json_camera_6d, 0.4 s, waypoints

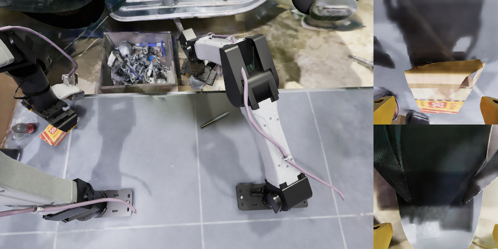R 52 -210 789, 10 11 99, 91 39 -14, 93. L -393 -13 533, -21 58 79, 86 49 -13, 78. Camera 719, 2 -30 -95
{"right": {"position": [0.052, -0.210, 0.789], "rotation": [0.398, -0.915, 0.063, 0.912, 0.388, -0.135], "gripper": 0.093}, "left": {"position": [-0.393, -0.013, 0.533], "rotation": [0.466, -0.651, 0.599, 0.859, 0.494, -0.132], "gripper": 0.078}}

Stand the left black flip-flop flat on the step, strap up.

{"right": {"position": [0.053, -0.214, 0.822], "rotation": [0.383, -0.923, 0.047, 0.919, 0.375, -0.121], "gripper": 0.094}, "left": {"position": [-0.379, -0.046, 0.488], "rotation": [0.558, -0.754, 0.347, 0.813, 0.580, -0.047], "gripper": 0.078}}
